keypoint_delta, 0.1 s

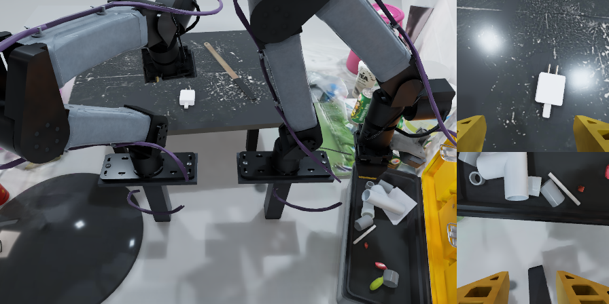R 310 540 409, 10 99 -9, -22 -7 -97, 30. L -126 447 609, -6 82 57, 98 -4 17, 60. Camera 770, 1 77 64, 100 -2 0

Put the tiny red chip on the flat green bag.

R527531453518497466492494486 L520530504529502483518501514
